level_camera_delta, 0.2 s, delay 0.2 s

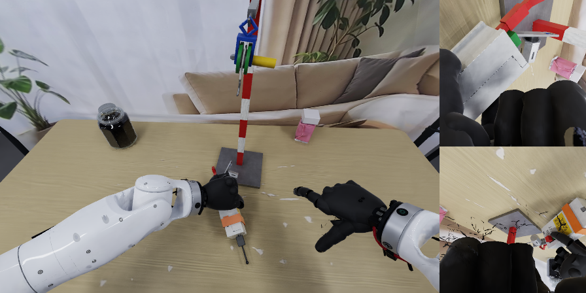R 228 453 194, -41 91 -2, 14 4 -99, 91, tips -33 -80 211, -17 -210 208, -4 -128 129, 4 -129 100, 23 -132 101. L 6 538 294, -2 94 34, 94 -9 32, 48, tips -26 128 200, -14 187 194, -21 139 96, -6 135 87, 10 128 81. Camera 621, -1 74 68, 100 1 0

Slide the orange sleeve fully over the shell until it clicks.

R484522517483512501502t500500500i500500500 L481498486505471488452t500500500i499501500
